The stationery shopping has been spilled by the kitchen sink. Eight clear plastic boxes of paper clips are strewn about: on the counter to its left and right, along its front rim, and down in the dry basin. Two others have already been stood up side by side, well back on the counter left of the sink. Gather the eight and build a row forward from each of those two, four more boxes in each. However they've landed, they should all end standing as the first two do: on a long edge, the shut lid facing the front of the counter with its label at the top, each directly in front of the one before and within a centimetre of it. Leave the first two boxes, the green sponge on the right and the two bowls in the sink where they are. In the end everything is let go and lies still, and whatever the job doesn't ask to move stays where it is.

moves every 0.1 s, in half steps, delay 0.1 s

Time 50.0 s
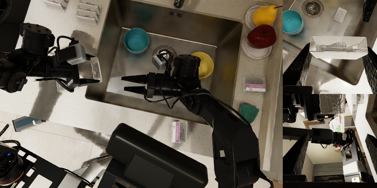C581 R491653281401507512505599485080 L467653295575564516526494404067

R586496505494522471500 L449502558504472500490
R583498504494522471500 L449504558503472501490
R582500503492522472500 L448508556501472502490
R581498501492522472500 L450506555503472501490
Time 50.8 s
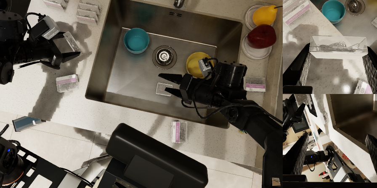C581 R522654283419546537536588469080 L448654316564563545560497420067

R581500501491524469500 L448508561504472503490
R581500501492524471500 L448508561504472500490
R581500501492522471500 L448510561504470500490
R581500501492522471500 L450514560503470501490
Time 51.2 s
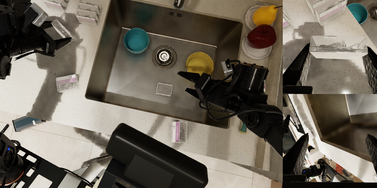C581 R537655283438564546547577457080 L438656328553562558574499433067

R580500502492522471500 L451514561503472501490
R582498503494522471500 L453518562505470502490
R582498503494522471500 L455520561505468502490
R581500501492522471500 L463528560503468501490
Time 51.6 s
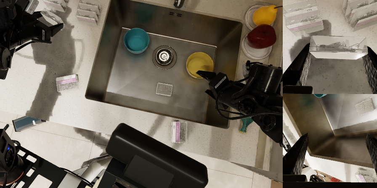C581 R552655284460577550554564445080 L429658339539560569587501450067

R581500501492524471500 L466532560504466500490
R579500500492524471500 L478532549504470498490
R577502501491524469500 L489532535504474498490
R571504502491524469500 L499528525502484499490
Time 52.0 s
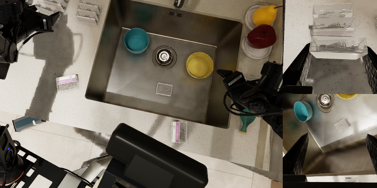C581 R567656284486586550555548432080 L424664349522558578596503471067

R565506500491524469500 L507528519
R557510497488524468500 L506520515
R551512498486522469500 L502516512
R543510500487522471500 L500508509
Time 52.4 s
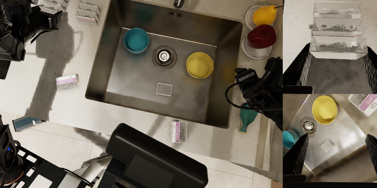C581 R581656284516588544550531419080 L425668351520559578596503473067

R536510500488522472500 L501502506
R527512500489520474500 L501498506502500499518
R522512500488518477500 L502498504502500499518
R520512499488518477500 L502498504502500499512
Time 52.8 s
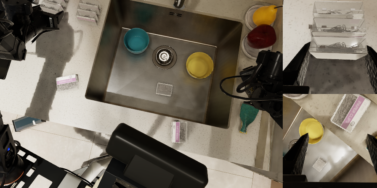C581 R587656283539586534540517410080 L425668352520558579596503473081

R521512501490518476500 L501500502
R516514501491518473500 L496494488
R515516499490520472500 L493484474
R511516499490516476500 L488470459
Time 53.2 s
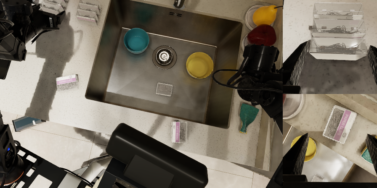C581 R592656283559578522527507404080 L424668350521559578596502473083

R507516501493510481500 L487458457
R507514501494508485500 L489458465
R504510498495504494500 L492462472
R500508500 L493466479
